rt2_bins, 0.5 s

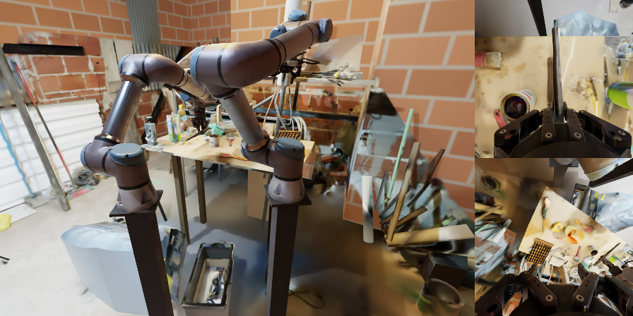R 376 -364 1341, 48 1 -88, 2 100 3, 87. L 709 85 997, 0 0 -100, 52 85 0, 27. Camera -806 -23 1443, 92 -9 -39, -10 -100 -1

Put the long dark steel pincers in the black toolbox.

0 128 128 128 128 128 128 1 101 144 130 127 128 137 255
